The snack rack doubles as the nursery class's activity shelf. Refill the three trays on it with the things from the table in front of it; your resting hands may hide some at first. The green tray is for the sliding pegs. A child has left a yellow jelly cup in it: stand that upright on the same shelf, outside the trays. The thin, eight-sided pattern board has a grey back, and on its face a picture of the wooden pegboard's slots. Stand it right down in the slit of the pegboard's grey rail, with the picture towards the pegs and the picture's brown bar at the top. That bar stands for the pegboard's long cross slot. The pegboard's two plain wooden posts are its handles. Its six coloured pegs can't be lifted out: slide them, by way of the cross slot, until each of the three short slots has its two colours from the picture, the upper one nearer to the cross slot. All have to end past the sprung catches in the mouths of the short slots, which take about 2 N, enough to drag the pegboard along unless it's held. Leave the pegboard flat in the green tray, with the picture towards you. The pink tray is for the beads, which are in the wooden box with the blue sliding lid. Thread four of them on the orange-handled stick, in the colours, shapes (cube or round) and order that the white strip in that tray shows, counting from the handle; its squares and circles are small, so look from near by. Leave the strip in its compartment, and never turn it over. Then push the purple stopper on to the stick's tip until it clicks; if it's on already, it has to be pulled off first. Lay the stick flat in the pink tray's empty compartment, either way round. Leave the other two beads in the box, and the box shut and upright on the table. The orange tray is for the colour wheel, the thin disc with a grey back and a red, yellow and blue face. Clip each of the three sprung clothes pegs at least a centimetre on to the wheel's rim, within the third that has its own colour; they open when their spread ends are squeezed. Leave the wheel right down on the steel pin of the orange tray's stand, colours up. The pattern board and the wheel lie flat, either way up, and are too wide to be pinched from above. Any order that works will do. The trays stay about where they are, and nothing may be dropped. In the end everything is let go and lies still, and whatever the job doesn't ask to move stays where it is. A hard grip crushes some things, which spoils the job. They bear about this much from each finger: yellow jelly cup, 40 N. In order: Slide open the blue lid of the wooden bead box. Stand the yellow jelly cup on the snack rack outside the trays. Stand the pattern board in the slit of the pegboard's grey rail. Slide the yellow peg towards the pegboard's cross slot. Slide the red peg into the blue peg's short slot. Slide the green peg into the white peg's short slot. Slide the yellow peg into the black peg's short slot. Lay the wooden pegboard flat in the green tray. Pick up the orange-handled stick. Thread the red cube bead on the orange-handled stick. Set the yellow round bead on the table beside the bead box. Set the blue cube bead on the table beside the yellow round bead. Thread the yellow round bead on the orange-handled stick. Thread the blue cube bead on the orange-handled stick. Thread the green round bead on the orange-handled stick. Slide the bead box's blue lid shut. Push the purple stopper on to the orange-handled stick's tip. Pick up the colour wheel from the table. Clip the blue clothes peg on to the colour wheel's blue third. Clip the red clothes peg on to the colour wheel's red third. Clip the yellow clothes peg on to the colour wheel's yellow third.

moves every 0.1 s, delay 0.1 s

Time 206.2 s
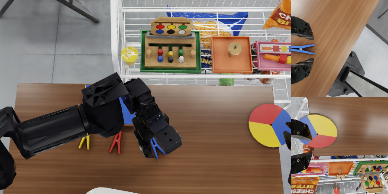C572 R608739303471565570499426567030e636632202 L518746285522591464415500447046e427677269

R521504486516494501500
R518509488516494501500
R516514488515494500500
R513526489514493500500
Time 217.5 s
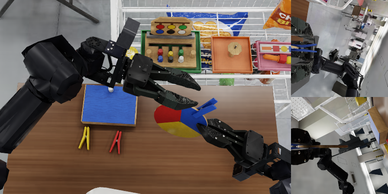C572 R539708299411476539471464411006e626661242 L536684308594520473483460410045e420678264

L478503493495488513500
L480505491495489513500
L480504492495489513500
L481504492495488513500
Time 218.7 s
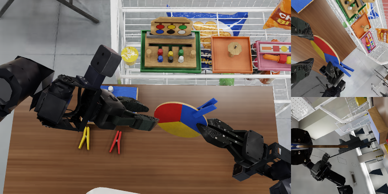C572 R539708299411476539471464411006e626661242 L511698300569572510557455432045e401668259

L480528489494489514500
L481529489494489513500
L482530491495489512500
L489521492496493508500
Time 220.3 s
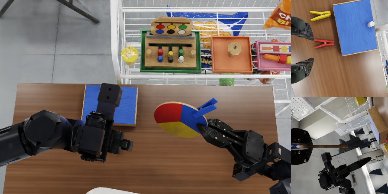C572 R539708299411476539471464411006e626661242 L487739290512599512597491477045e400671256

L492511499499497505500
L494509499499497504500
L497508498499498502500
L497507498499498502500e500490507
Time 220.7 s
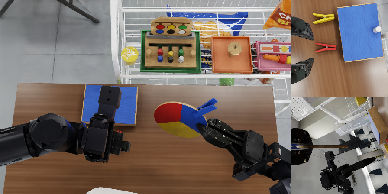C572 R539708299411476539471464411006e626661242 L484743290506599510598496482045e400668258

L497507498499498502500e500487510
L496505500499499503500
L497505499499498502500
L499503499
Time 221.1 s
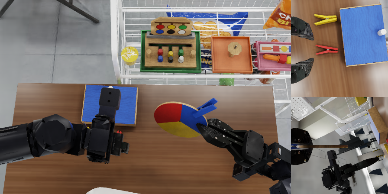C572 R539708299411476539471464411006e626661242 L483746289502600509599499485045e401666260

L500502499e500492505
Le500491506
L499498501
hold
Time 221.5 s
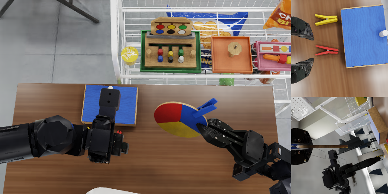C572 R539708299411476539471464411006e626661242 L483747289501600509599500486045e401664261

hold
hold
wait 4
L501505501507500500500
L502510502515500499500
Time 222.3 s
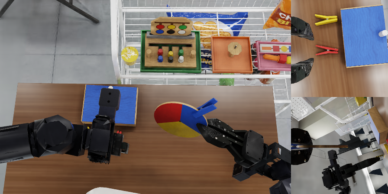C572 R539708299411476539471464411006e626661242 L483747290502599511599500486045e400664260

L502514496516501498500
L501515495516501498500
L500525495508501499500
L500535493e505510497
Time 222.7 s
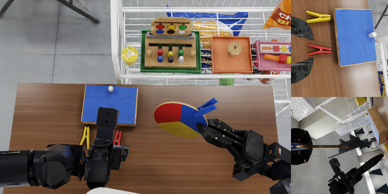C572 R539708299411476539471464411006e626661242 L484752291505594534599500485045e398669255

L499523499
L501509498
L502504500
L501503500500500500460
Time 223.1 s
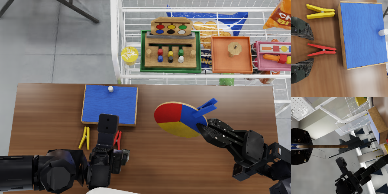C572 R539708299411476539471464411006e626661242 L483760290505594534599500485045e399671254

L501501500500500500460
L501500500500500500464
L501501500500500500482
L501501500500500500484
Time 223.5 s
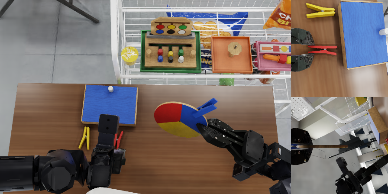C572 R539708299411476539471464411006e626661242 L483760290505594534599500485017e399671254

L500501500500500500484
L500501499500500500484
R492503498501495498494 L499486498500503499490
R485505496501489495494 L497471497500505499490
R485503497501490495494 L497469502501504499490
R485503498502489495494 L494475501500509497490
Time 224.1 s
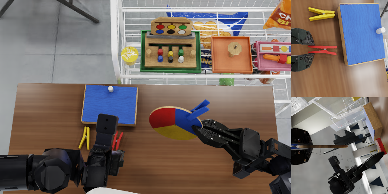C572 R535710298407480531478465409006e625660244 L483754288507594533598499480017e396667253

R480507495501485493494 L491479496499516495490
R478505497502484492494 L487480498500517495490
R479504497502484492494 L487483498500517495490
R479505496502484493494 L487484498499517495490
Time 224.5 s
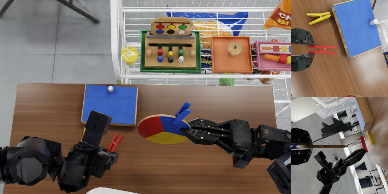C572 R527713296401490510493468406006e623657249 L481746285522594526590491458017e388658250

R479506496502484493494 L487485499499517495490
R479507496502484492494e488497517 L487485500500517495490
R479506496502484492494e487496518 L487486499500517495490
R479504498502485493494 L488486498500517495490
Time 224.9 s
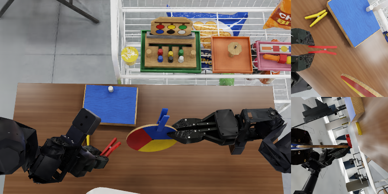C572 R519716294401501487512468406006e619655257 L477741282536592515575482436017e382649245

R478504497502484493494 L487486499500517495490
R487502499502491496494 L487486498500517495490
R496499501501498499494 L487486498500517496490
L490487497500516496490
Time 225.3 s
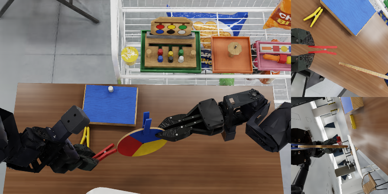C572 R512717293405509471525469408006e613653264 L472736279546589502553474419017e379645241

L492488499501513496490
L493491499500510497490
L498493500500508498490
L503494502500506498490
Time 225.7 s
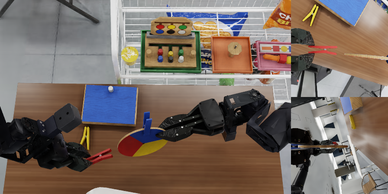C572 R512718293405509471525469408006e613653264 L469732277550586492536471411017e378643239

L506494502500506498490
L506494502501506498490
L505494502501505499490e502504504
L503497501
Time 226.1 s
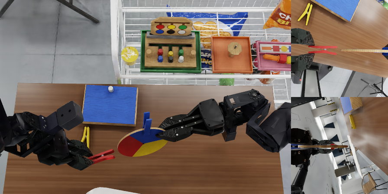C572 R512718293405509471525469408006e613653264 L471730278551585487528470409017e379642240

L503499500
hold
hold
hold
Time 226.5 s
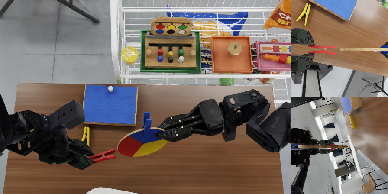C572 R512718293405509471525469408006e613653264 L472729278551585487526470408017e379643241

L502498502500501500490
L504496505500502501490
L507496506
L510496505
L513497505
